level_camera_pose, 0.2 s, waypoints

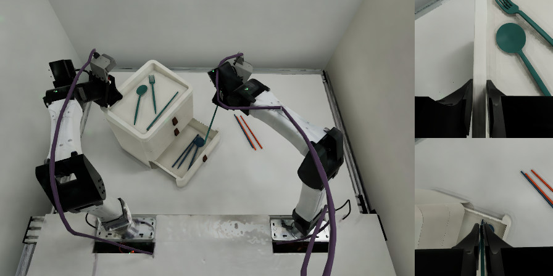R 60 718 575, -3 67 74, 91 33 -26, 3. L -295 697 575, 48 51 71, 83 -1 -56, 16. Camera 964, 2 87 50, 100 -2 0
R515679394497567574591533474003 L426674394548551571583499444016

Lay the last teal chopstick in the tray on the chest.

R506671398494559581581550470000 L426674394548551571583499444000
